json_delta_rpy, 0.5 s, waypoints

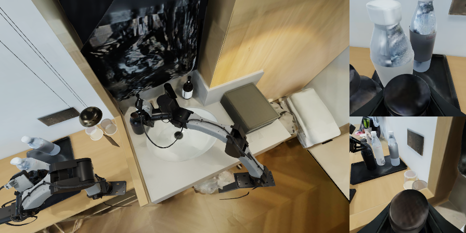R 290 214 157, 5 97 -23, 100 -6 -2, 34. L 64 690 63, 81 46 -37, 49 -87 0, 38. Camera -102 46 889, 46 -3 -89, -6 -100 0

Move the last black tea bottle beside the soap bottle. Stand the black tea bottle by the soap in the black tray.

{"right": {"position": {"x": 0.4, "y": 0.2, "z": -0.7}, "rotation": {"roll": 0.2, "pitch": -0.7, "yaw": 0.0}, "grip": 0.61}, "left": {"position": {"x": 0.3, "y": 0.0, "z": 2.1}, "rotation": {"roll": 0.5, "pitch": -0.1, "yaw": -0.1}, "grip": 0.61}}
